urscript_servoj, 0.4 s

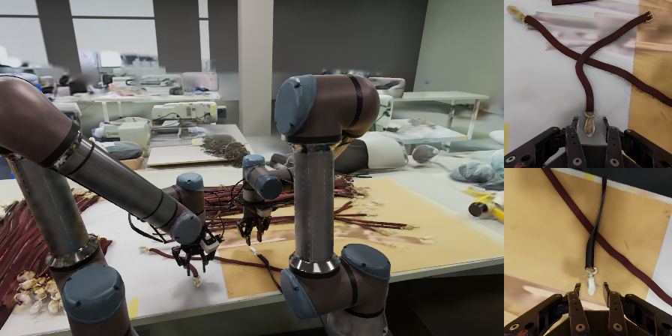R joints 100 -81 128 -136 -90 -9, 401 -103 49, 1 0 -100, -34 94 0, 41. L joints 29 -98 145 -138 -89 113, 268 105 46, 0 0 -100, 12 -99 0, 43. Camera -604 70 705, 93 -15 -34, -16 -99 0
servoj([1.7475, -1.4220, 2.2376, -2.3795, -1.5701, -0.1594]) # right
rq_move(135) # right
servoj([0.5069, -1.7026, 2.5333, -2.4064, -1.5607, 1.9681]) # left
rq_move(129) # left

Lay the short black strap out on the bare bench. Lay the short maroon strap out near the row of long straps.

servoj([1.7419, -1.3503, 2.2736, -2.4858, -1.5668, -0.1812]) # right
rq_move(134) # right
servoj([0.5015, -1.6047, 2.5799, -2.5509, -1.5607, 1.9670]) # left
